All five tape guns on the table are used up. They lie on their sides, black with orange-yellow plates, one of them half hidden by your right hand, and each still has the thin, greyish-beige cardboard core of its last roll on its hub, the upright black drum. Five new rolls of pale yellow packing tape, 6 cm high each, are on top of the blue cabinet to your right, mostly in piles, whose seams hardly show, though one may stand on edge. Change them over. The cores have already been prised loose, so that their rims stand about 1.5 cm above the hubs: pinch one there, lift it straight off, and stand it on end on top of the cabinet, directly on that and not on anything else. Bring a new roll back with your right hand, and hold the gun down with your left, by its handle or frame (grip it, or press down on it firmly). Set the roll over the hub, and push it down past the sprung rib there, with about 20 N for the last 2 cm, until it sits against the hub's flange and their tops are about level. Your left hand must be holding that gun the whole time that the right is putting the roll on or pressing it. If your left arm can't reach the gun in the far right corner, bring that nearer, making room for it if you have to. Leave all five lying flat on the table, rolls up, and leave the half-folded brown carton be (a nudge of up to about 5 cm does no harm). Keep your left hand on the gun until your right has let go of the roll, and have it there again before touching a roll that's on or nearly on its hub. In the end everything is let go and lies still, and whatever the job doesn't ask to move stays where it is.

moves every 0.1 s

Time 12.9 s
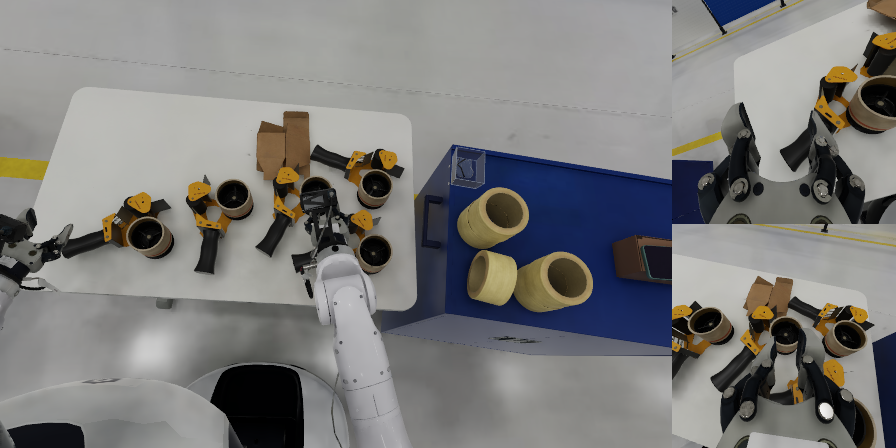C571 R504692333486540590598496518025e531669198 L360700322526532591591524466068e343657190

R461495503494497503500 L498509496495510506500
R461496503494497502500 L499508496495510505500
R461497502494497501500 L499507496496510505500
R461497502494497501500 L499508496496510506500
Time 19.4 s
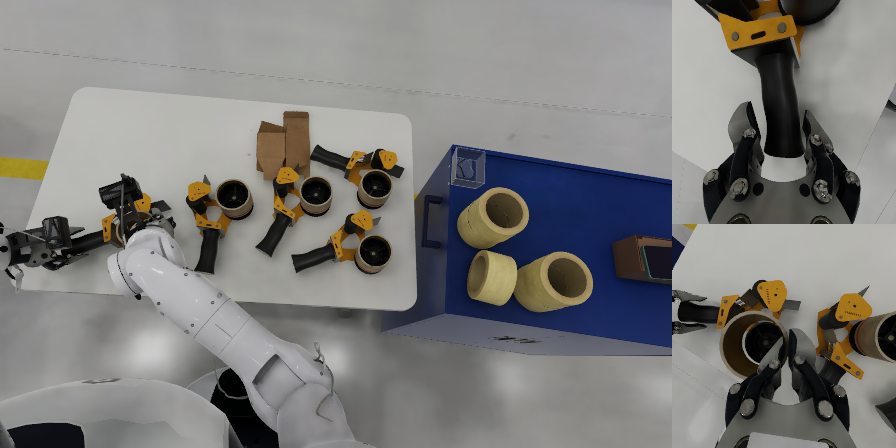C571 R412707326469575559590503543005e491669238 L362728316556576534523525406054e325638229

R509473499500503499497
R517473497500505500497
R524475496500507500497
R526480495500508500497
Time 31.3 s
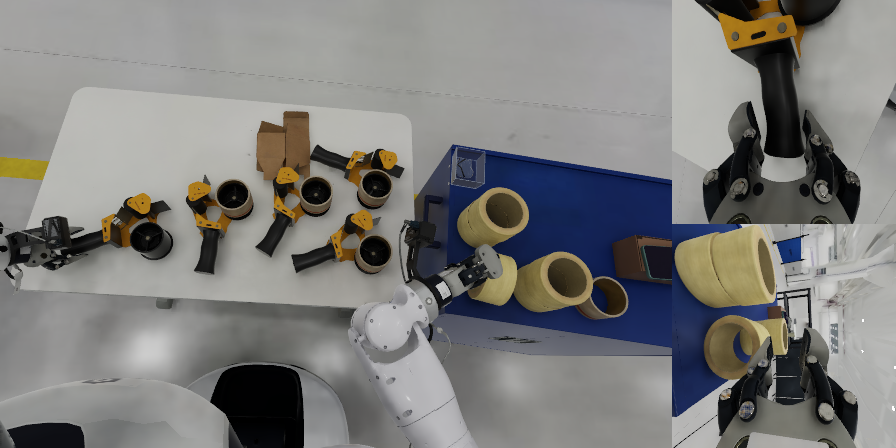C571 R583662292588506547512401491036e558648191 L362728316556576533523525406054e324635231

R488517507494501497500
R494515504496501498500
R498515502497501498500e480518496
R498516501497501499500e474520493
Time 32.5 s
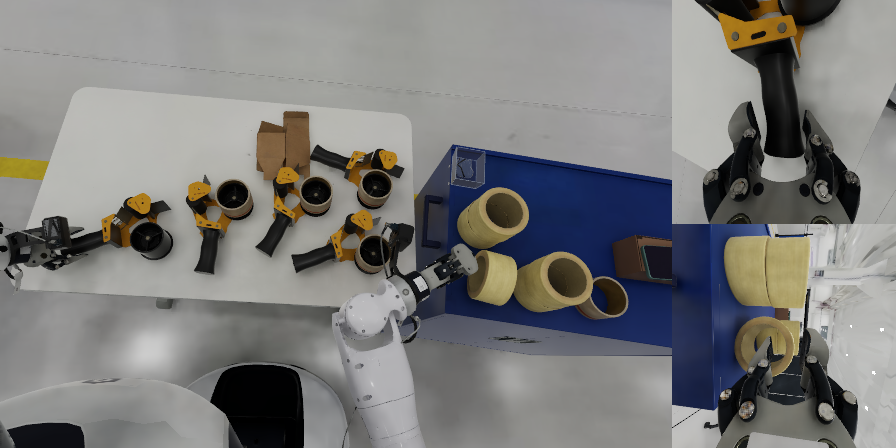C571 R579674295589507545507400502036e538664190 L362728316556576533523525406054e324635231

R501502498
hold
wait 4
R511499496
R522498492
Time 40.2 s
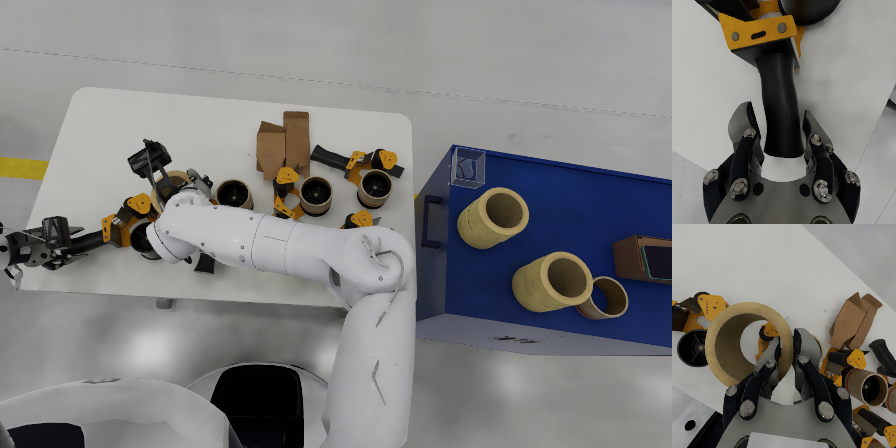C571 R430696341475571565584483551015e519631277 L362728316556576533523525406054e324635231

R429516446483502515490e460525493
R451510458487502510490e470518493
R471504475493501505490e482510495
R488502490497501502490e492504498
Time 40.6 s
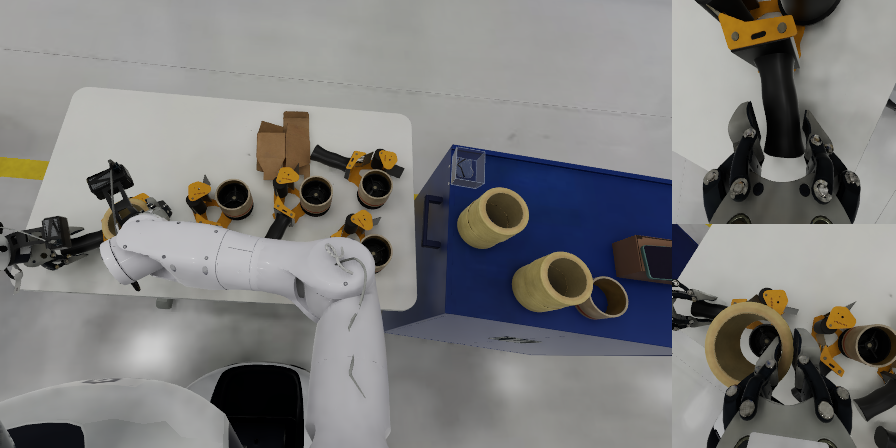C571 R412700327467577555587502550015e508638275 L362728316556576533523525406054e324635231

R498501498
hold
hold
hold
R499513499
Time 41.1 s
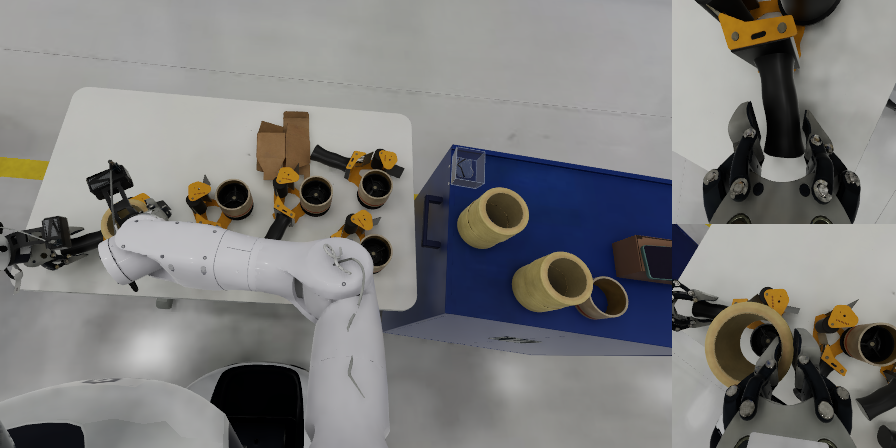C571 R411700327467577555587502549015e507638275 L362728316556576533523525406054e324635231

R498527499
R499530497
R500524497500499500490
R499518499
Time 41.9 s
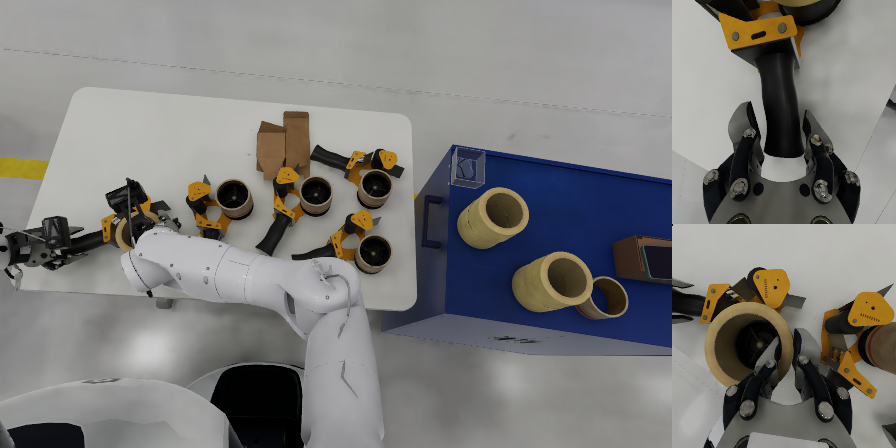C571 R411718327466576555587503550016e504646270 L362728316556576534523525406054e324635231

R500507498500500500518e498507495
R499500499499500500515
R500502498
R500501498
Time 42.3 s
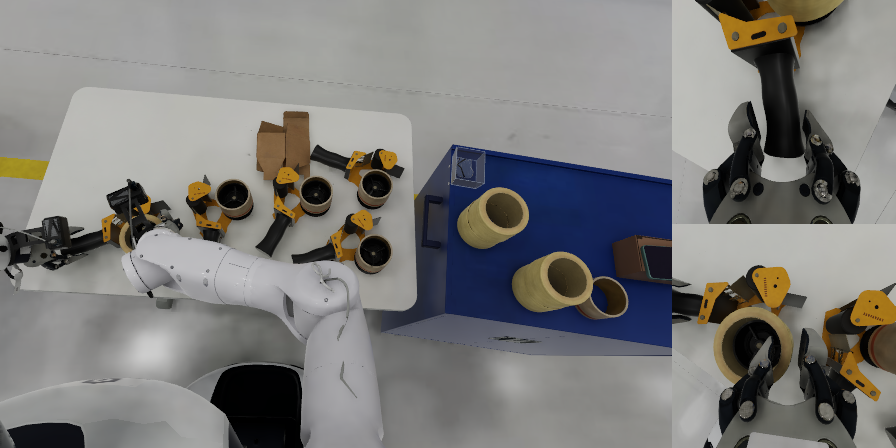C571 R411718327466576555587503549032e504648269 L362728316556576534523525406054e324635231

R500502498
R500502499
R495489497501501499540
R490476495502502498540
R477480492505503497536
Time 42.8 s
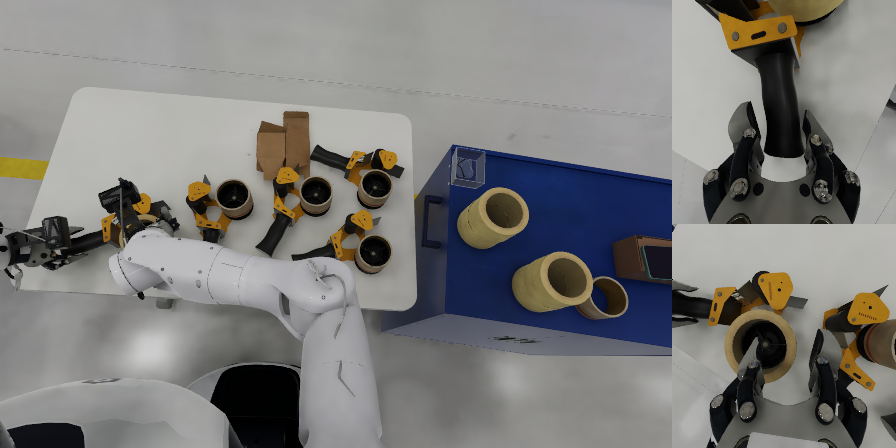C571 R408713326470576558588500547068e501646269 L362728316556576534523525406054e324635231

R472493491506505496517
R474502489504504496507
R487509495502502498500
R497514500e492512488
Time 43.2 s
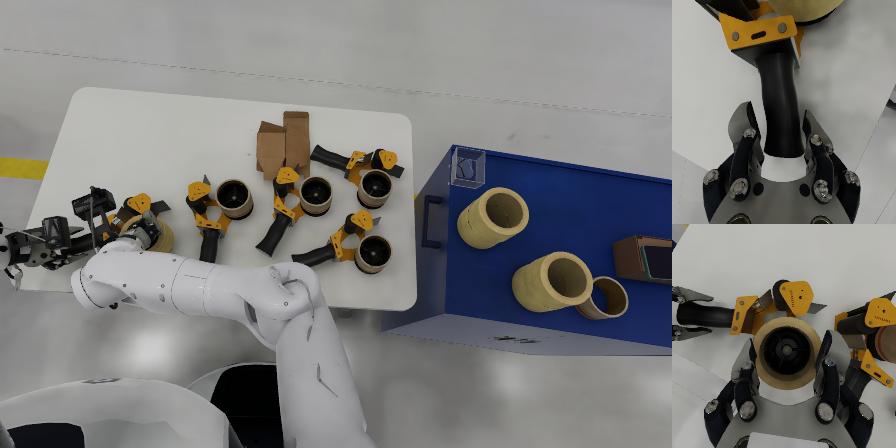C571 R401714324475574563590494543080e490647267 L362728316556576534523525406054e324635231

R502512501e498512490
R501510498
R500510499
R500510499
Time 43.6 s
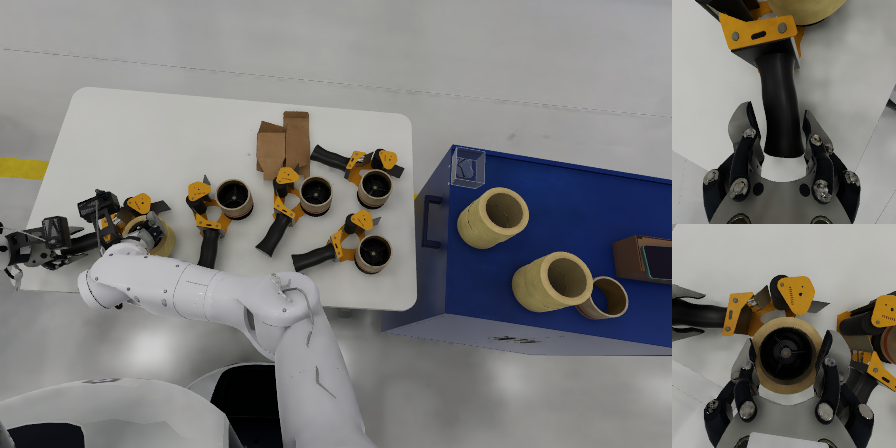C571 R401717324475574563590494542081e489650264 L362728316556576534523525406054e324635231

R501510499
R501511498
R502511498
R502509499
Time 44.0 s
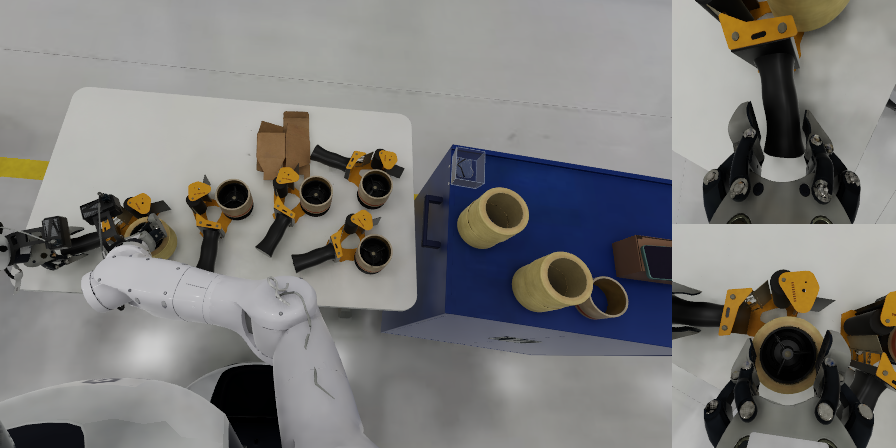C571 R400720324475574563590494543081e488651263 L362728316556576534523525406054e324635231

R502506499e499507493
R502504499e500506494
R502504498
R502504499
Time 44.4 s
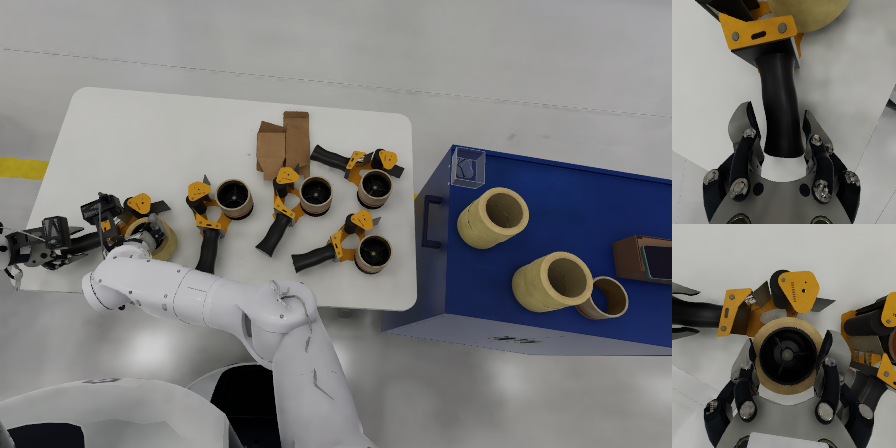C571 R400720324475573563590494542081e488652262 L362728316556576534523525406054e324635231

R502504499
R502504499
R502504498
R502504498
R502504498
R502504498
R502504498
R502504498
R502504498
R503489499499499499460
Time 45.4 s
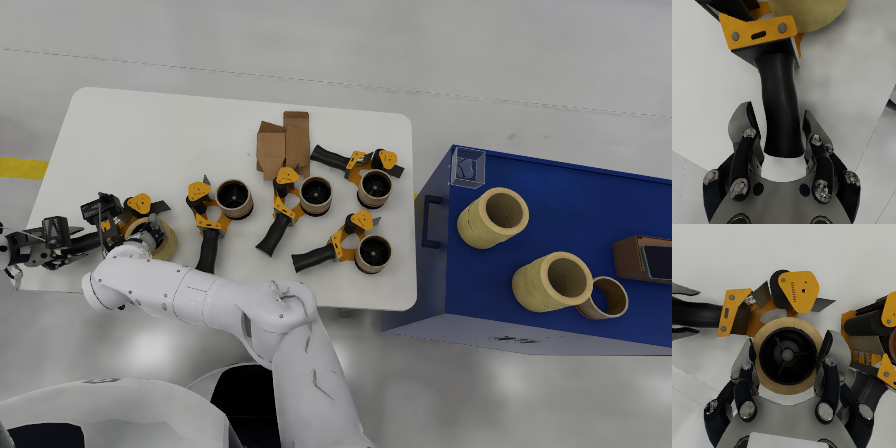C571 R401720324476574562590494543075e488652262 L362728316556576534523525406054e324635231

R505474500499499500460
R502472503501499501460
R511479511501497502474
R523484517500495502486
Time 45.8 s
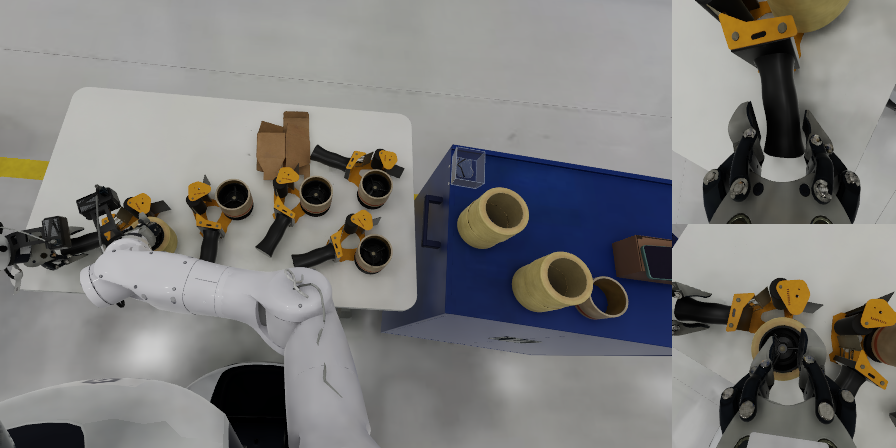C571 R404712325472575560589496546027e495649267 L362728316556576534523525406054e324635231

R530485522500495502495e537499507
R529489521500495501500e535501503 L500500500500500500515
R531494521499495501500 L500500499500500500515
R532496522500495501500 L500500500500500500513
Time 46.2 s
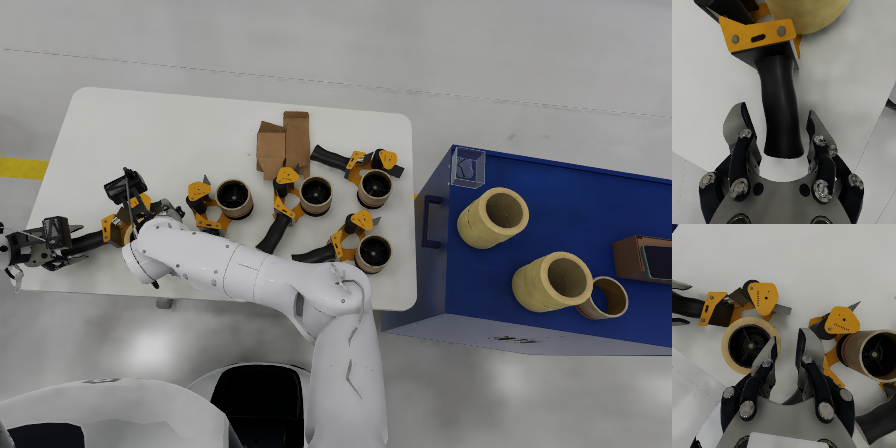C571 R416710332466575556584498554025e509648268 L362727316556576533523525406066e324635231

R533495523500496501500
R532496522500496501500
R532496523500495501500
R532496523500495501500 L497487498e493487498
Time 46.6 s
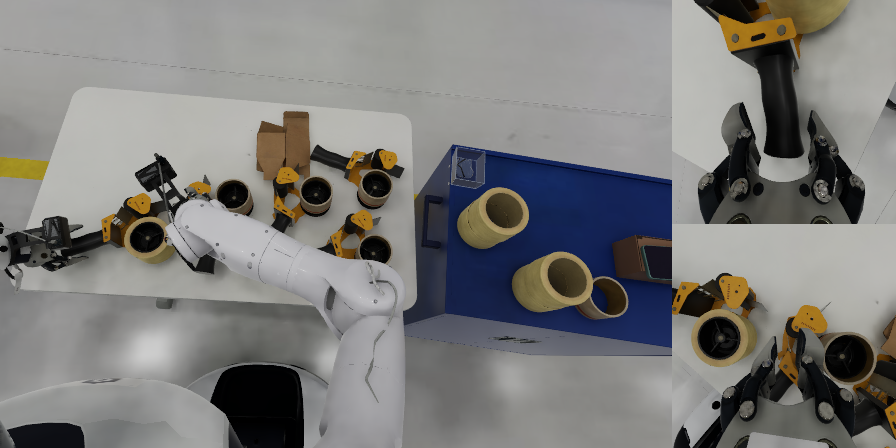C571 R428710339461576552580500561025e521645268 L362727316557575533523524406068e324634230

R533496523501496501500 L495474497e488479493
R534497523501496500500 L492468497
R534498522500495500500 L504468497502497499500
R534497523501496501500 L514467498504493497500
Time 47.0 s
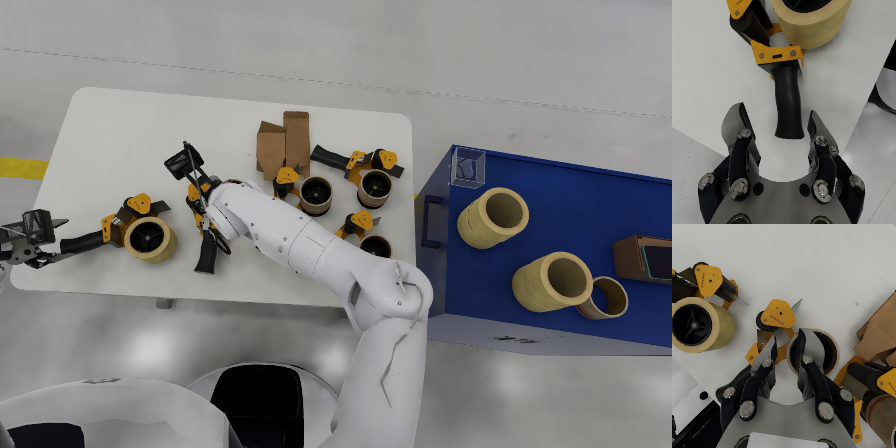C571 R441709346456576548574501567025e529642268 L362714316556574537527526407068e319627226

R535497523501496501500 L520469494504493496500
R522498515 L512482494502496498500
R520498515501499501500 L516486494502495498500
R520499513501496501500 L524483495502491496500
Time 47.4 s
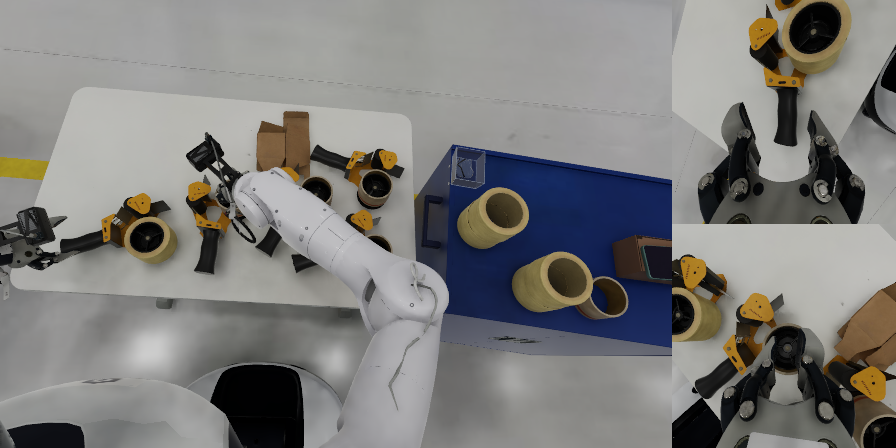C571 R450710351452575545571503571025e533640267 L369706314555569546538528412068e316621221

R529501518501497500500 L531479492503490495500
R518499513 L520487494502494497500
R508498507 L523494493499493497500
R501497502 L528495496499488496500
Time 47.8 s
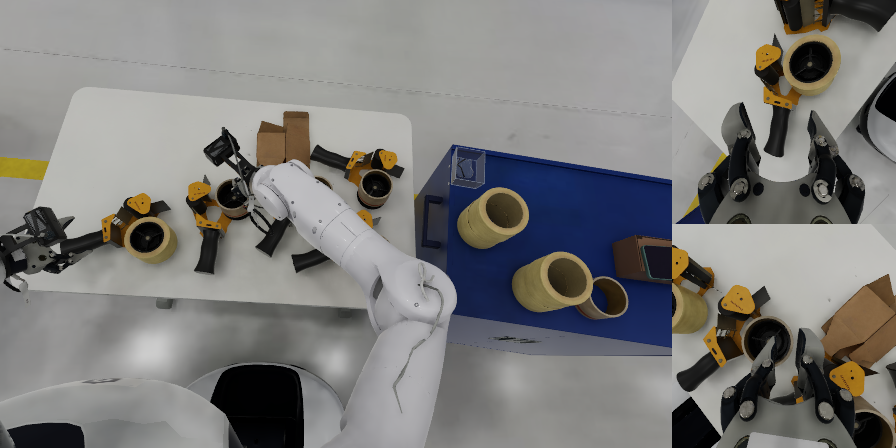C571 R456710354451575545569503572025e535639267 L378701313551566555552528419068e315618219

R500497502 L534494493499490495500
R500497502 L535499493497490495500
R500497502 L537502494496488495500
R500498502 L534502494496490495500
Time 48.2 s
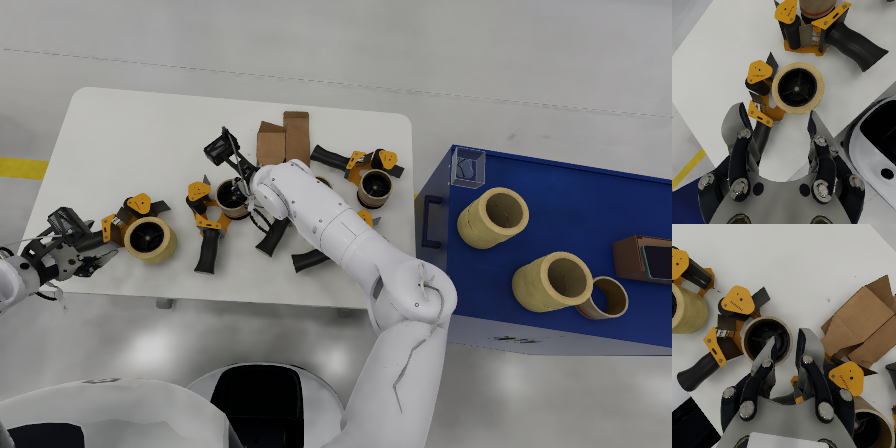C571 R456710355451575545569503572025e535639267 L391700311545565561567521429068e317623219

L534505494495490494500
L535507496495488494500
L533506495495491495500
L533507495495491495500e516533504
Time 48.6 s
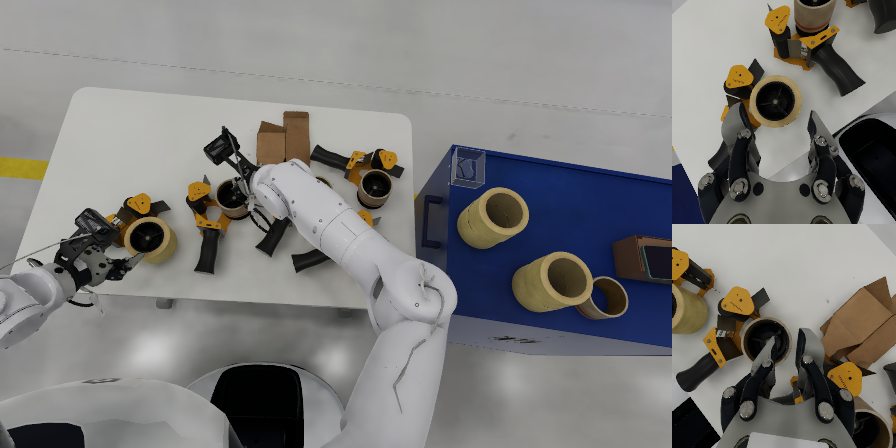C571 R456710355451574545569502572025e535639267 L402703309539566564578512439068e321633222

L534510497494488495500e522538505
L531508496495490495500
L531507497495490495500
L534511497494488495500
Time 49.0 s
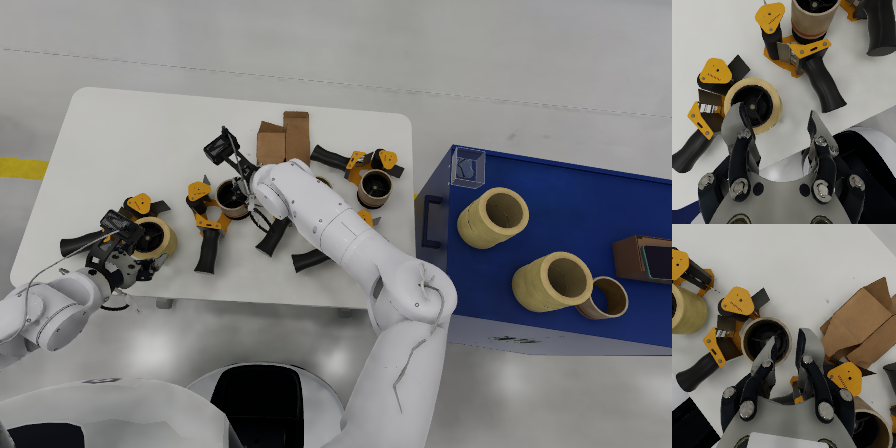C571 R456710355451574545569502572025e535639267 L413706308532569565588503453068e329646224

L532509496495491495500
L529509497495491496500
L526509498495489496500
L528508497495491496500
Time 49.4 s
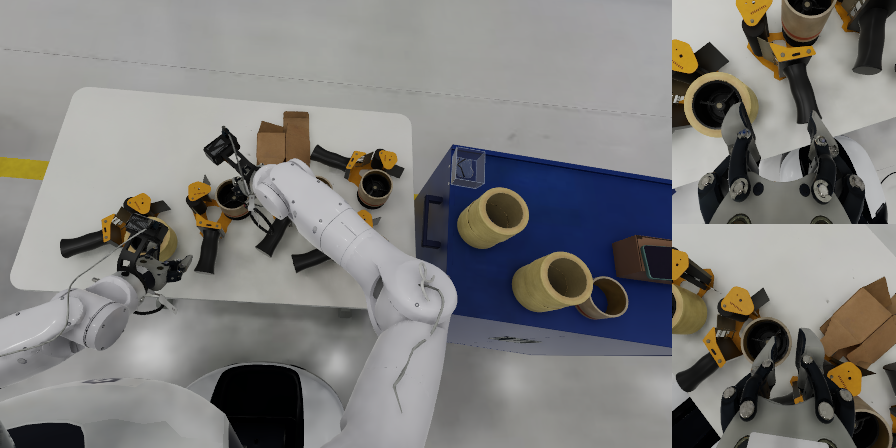C571 R456710355451574545569502572025e535639267 L424710307526572564594495467068e340656227

L519506498497495497500
L516504499498496498500e520517494
L513505499498495498500e521517491
L513506497497495497500
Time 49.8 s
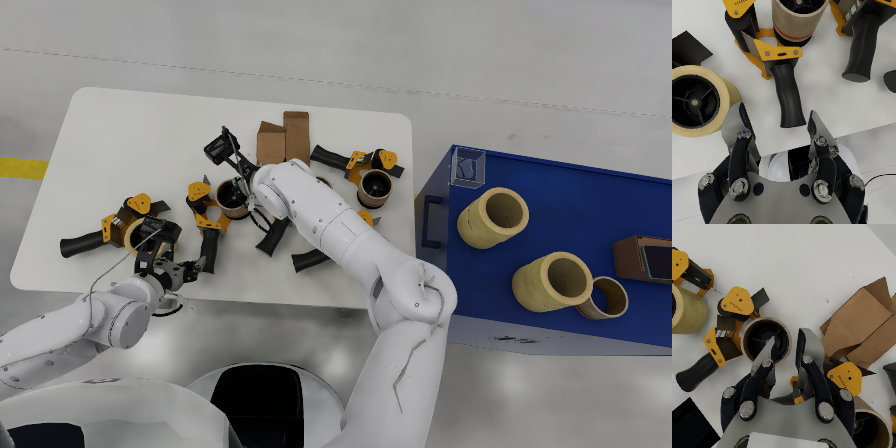C571 R456710355451574545569502572025e535639267 L430712306524574563596491474068e348662226

L508505499497496499500
L508503500498497499500
L508502500499498499500e516511490
L508503499499498499500e518512487
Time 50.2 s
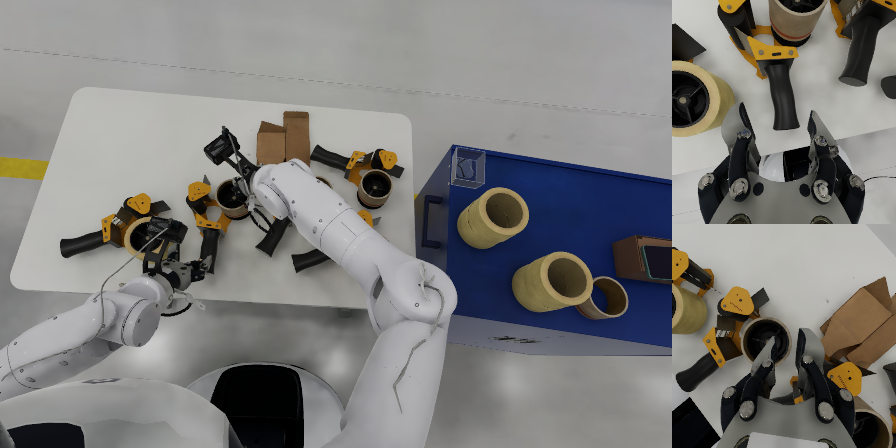C571 R456710355451574545569502572025e535639267 L433713306522575563597490478068e352665225

L508505497498496498500
L505503499499497499500
L502501500
Le505503495
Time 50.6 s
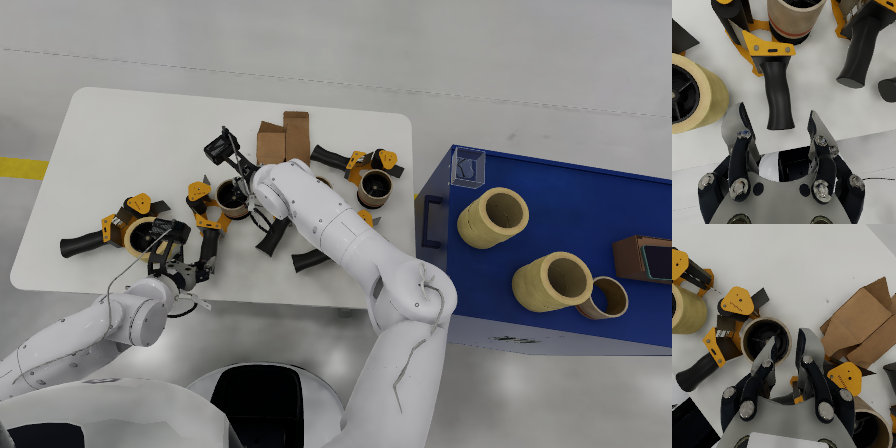C571 R456710355451574545569502572025e535639267 L434714306521575563597489481068e356667223

Le504503495
hold
hold
hold
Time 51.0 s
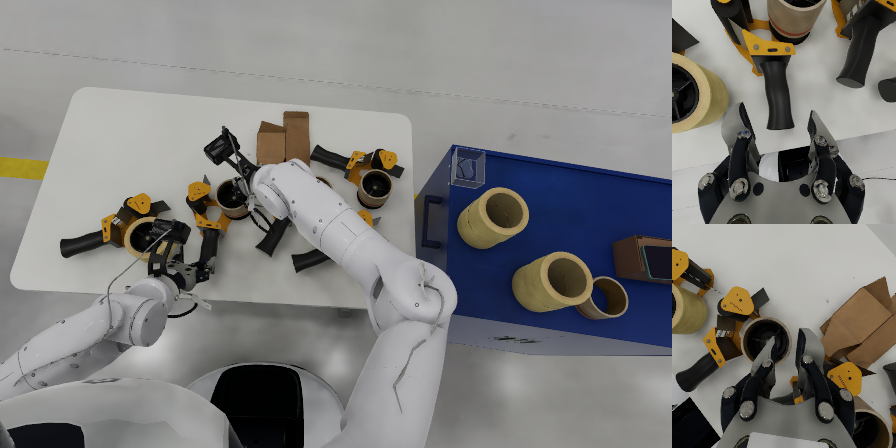C571 R456710355451574545569502572025e535639267 L434714306521575562597488481068e356668222

hold
R500512501 L500510503
R501525503 L500520505499501500500
R502530500 L500525504
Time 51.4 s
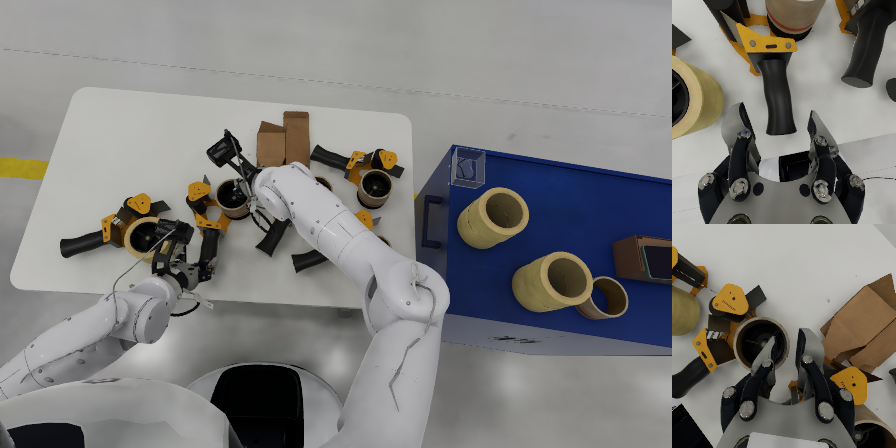C571 R456715356450574546569502572025e533641267 L435719307522576562597488480068e358668221

R501527499 L500523505e514507490
R500515499499500500476 L501523504e515507489
R500506498499500500476 L500524503
R499500499499500500487 L500514502500500500460
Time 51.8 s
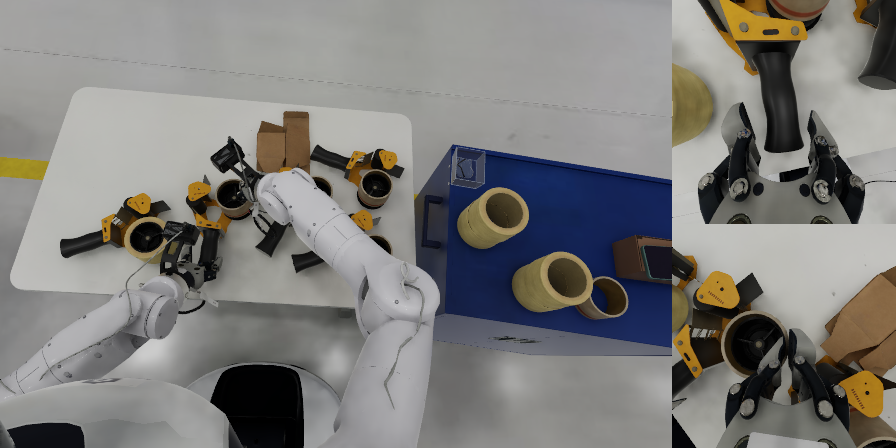C571 R457720356451574545569503572005e531642267 L435728309522576562597489480062e362670219

R499500499 L500505500500500500460
L500500500500500500460
L500500500500500500460
L501500500500500500460
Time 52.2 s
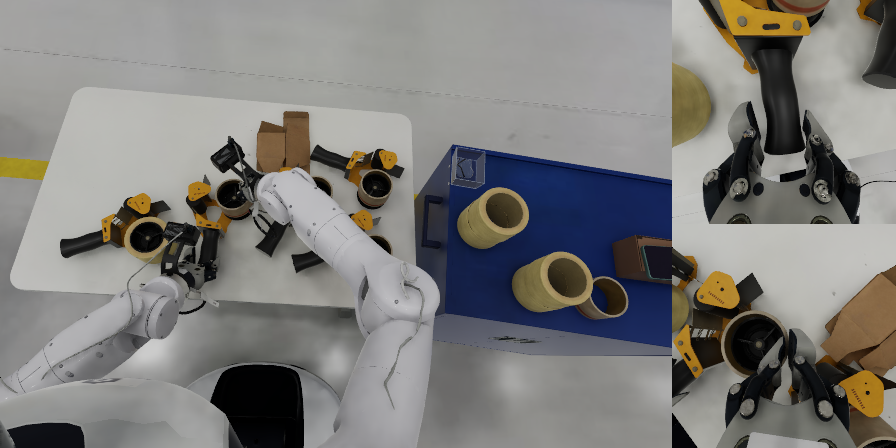C571 R457720356451575545570503572005e531642267 L435728309522576562597489480054e363670219

L501500500500500500460
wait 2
L500499500
L500498500
R500491500 L500498500
R500481500
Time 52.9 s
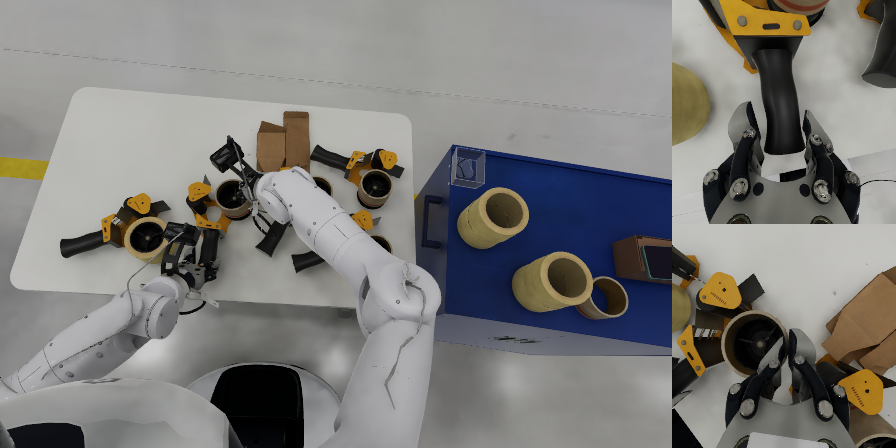C571 R457719355451575544569503572005e531642267 L435728309522576561597489480054e363670219

R499474501 L500498501
R500473502 L500498501
R500473503 L500498501
R500473503 Le503502495
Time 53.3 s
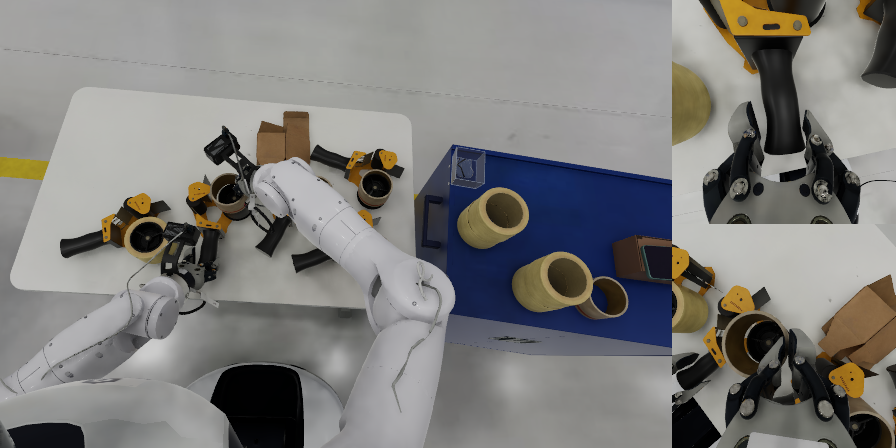C571 R456709355450575543569504573005e536638267 L435728309522576561597489480054e363670218

R510470500501505500497 Le504502495
R518468496501509500497
R519469494501508500497
R521472491501508500497
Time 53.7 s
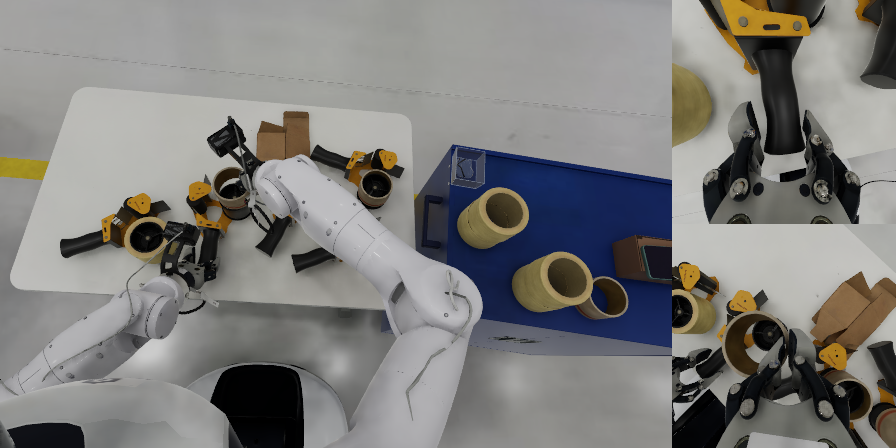C571 R462698352455575548576503565005e543635264 L435728309522576562597489480054e363671218

R526474490501510500497
R528475489501510501497
R520483492501507501497
R521484492501507500497
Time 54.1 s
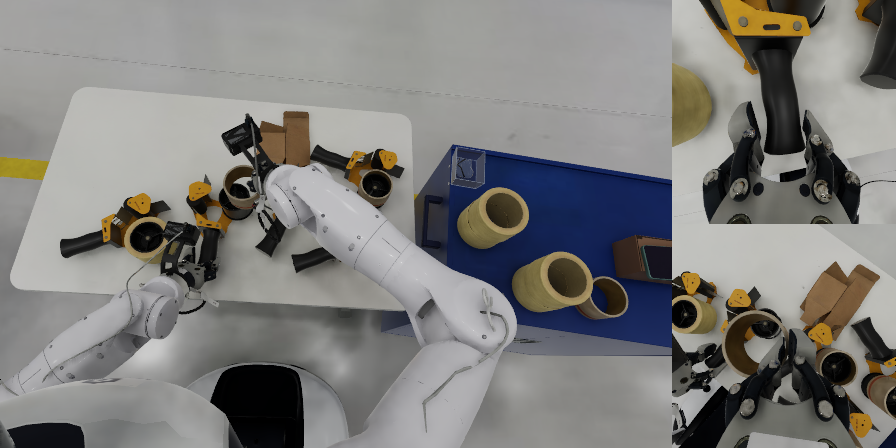C571 R471690347461575554583503556005e552632259 L435728309522576562597489480054e364671217

R526483488501510500497
R530479487501511500497
R521485490500507500497
R521484492501507500497
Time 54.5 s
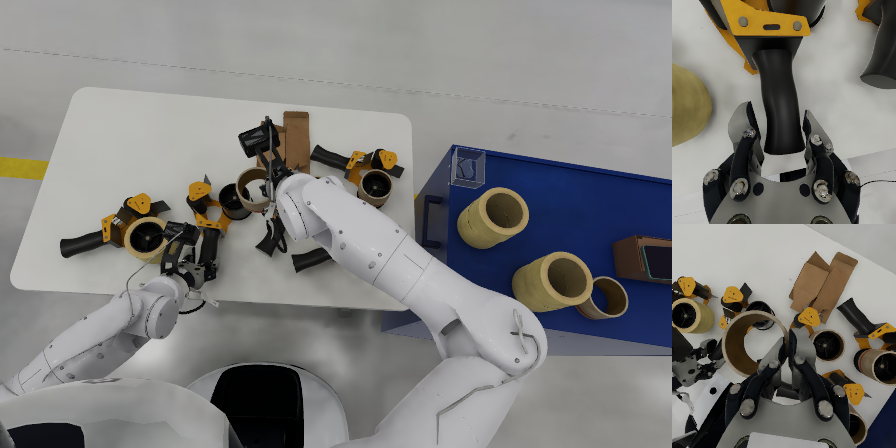C571 R480683342468575558589503545005e559629252 L435728309522576562597489480054e364671217

R527482490501509500497
R531480487500510500497
R522485491500507500497
R521485492501508500497
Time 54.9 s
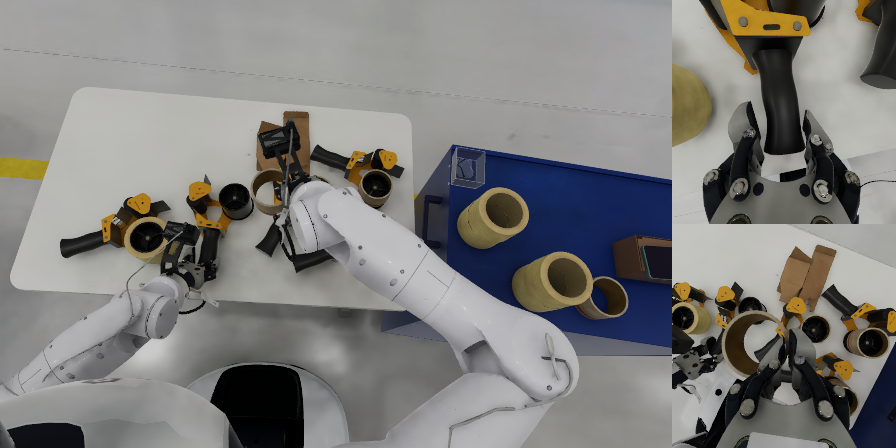C571 R490677337475575561594504535005e565625246 L435728309522576562597489480054e364671217

R527482489501510500497
R528481488501509499497
R522485491501507499497
R517487493501506500497
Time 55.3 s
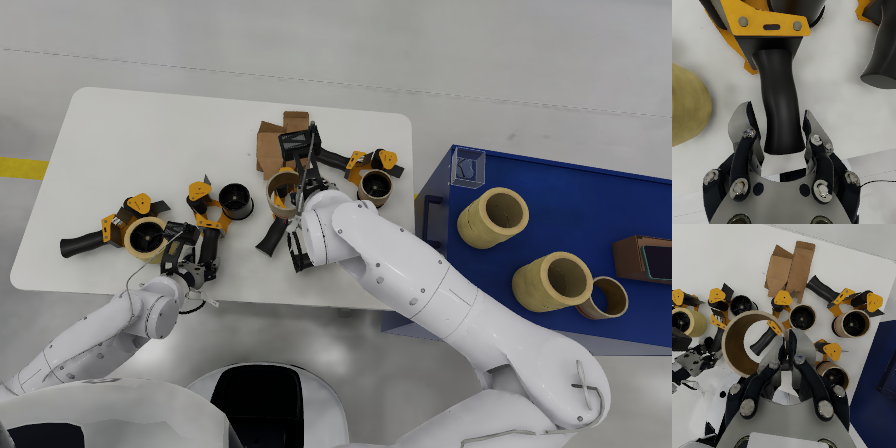C571 R499671332482575564597503524005e569621240 L435728309522576562597489480054e364671217

R516488495501506500497
R514490496501505500497
R512492497500504500497
R510493498501504500497 Le503501496
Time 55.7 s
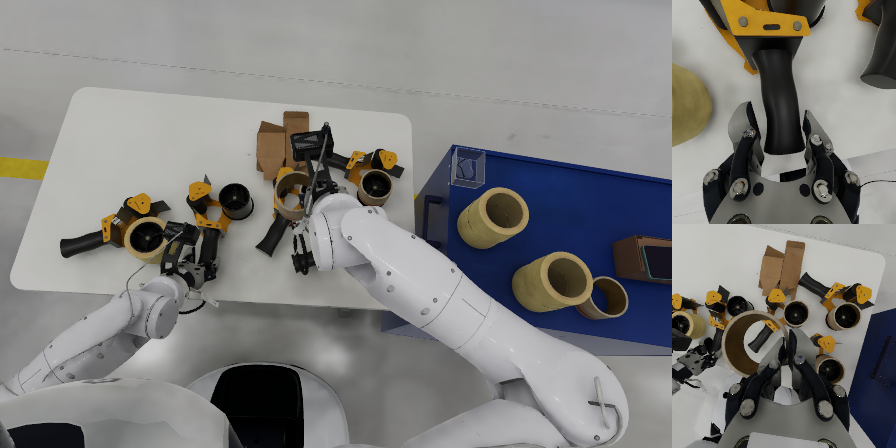C571 R503668329485575564598503519005e571619237 L435728309522576562597489480054e364671217

R509494498501503500497 Le503501496
R508494498501503500497
R508494499501503499497
R508494499
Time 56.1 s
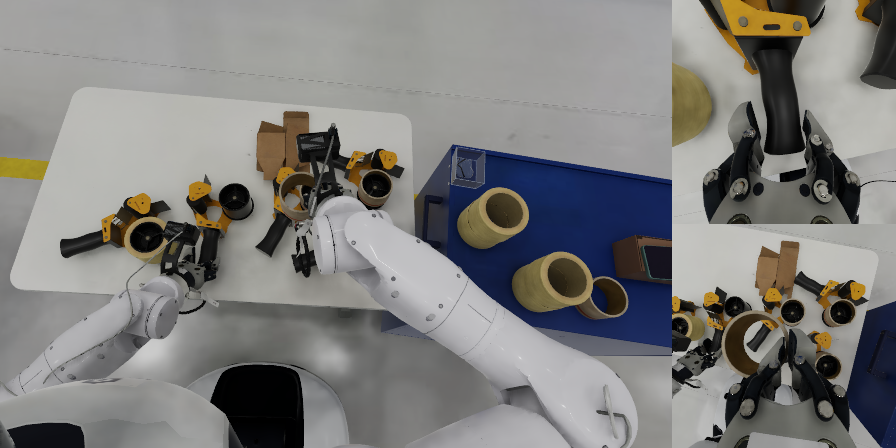C571 R505667328487575565599503516005e572618235 L435728309522576562597489480054e364671217

R507495500501502500497
R504496501
R502497501
R502498501
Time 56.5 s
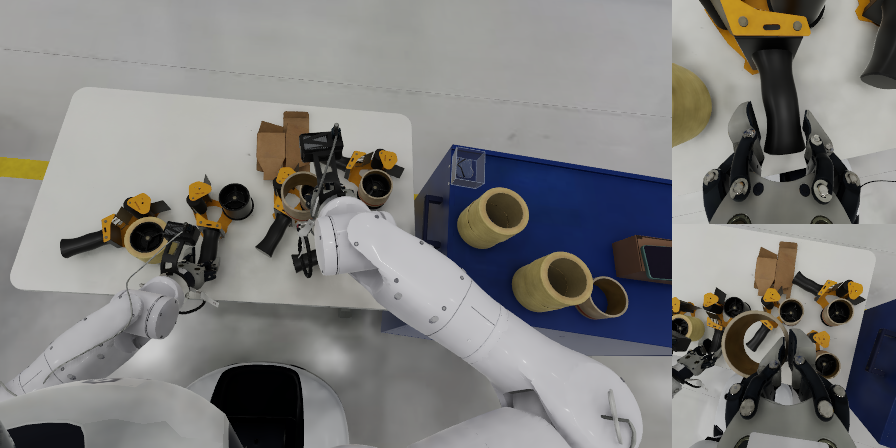C571 R506666327488575565599503515005e573617235 L435728309522576562597489480054e364671216

R502498501
R503498501
R502499501
hold
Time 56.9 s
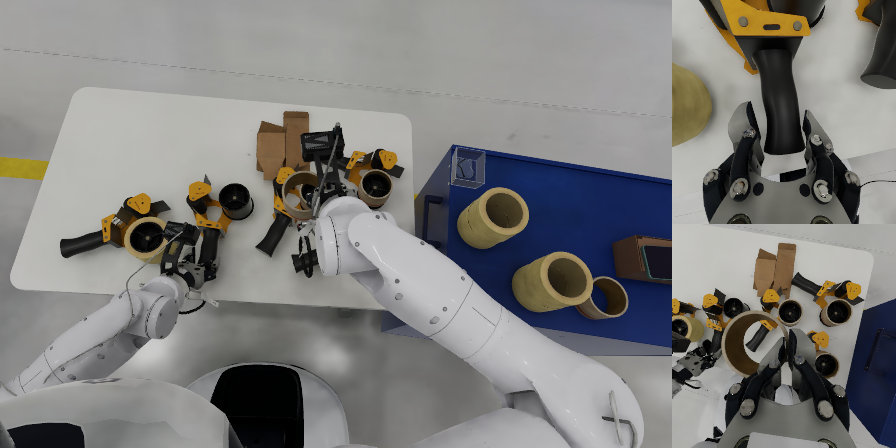C571 R507666328488575566599503514005e573617234 L435728309522576562597489480054e364671216

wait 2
R500499501e499501501
R497499501e499503502
R494498502501500501497e498507503
R492497503502500502497e497511502
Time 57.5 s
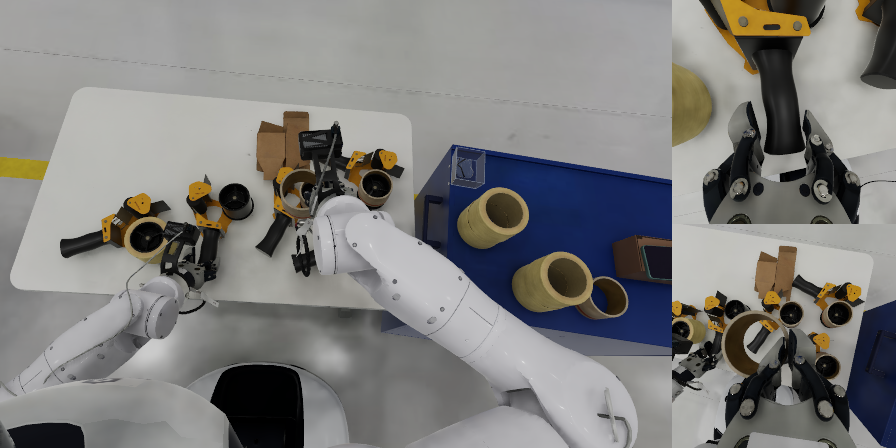C571 R505665328488573567599504514005e572619235 L435728309522576562597489480054e364671216

R491497503502500503497e496514502
R489497502501500503497e494518502
R490496503502501504497e493521501
R493495504502503506497e493524498
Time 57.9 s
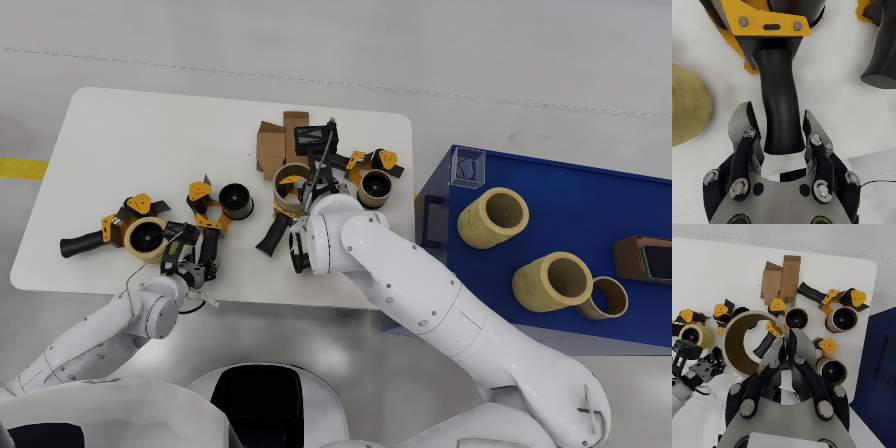C571 R502663330486571569599508513005e570626235 L435728309522576562597489480054e364671216

R498496504502505506497e492527494
R504498504502507507497e491530491
R511501503501509507497e490531486
R521503502500512507497e490531481
